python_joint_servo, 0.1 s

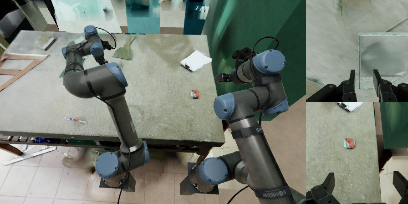R joints -72 -53 -113 -77 82 15, 368 -310 420, 48 0 -88, 0 -100 -1, 87. L joints -64 -126 -71 -73 90 61, 710 442 131, 0 0 -100, -59 -81 0, 29. Camera -164 16 1050, 53 3 -84, 5 -100 -1
right.servo_j([-1.260, -0.921, -1.967, -1.337, 1.435, 0.263])
right.gripper.move(0.087)
left.servo_j([-1.124, -2.199, -1.240, -1.270, 1.577, 1.060])
left.gripper.move(0.029)

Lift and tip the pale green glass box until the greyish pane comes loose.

left.servo_j([-1.120, -2.234, -1.271, -1.206, 1.577, 1.065])
left.gripper.move(0.030)
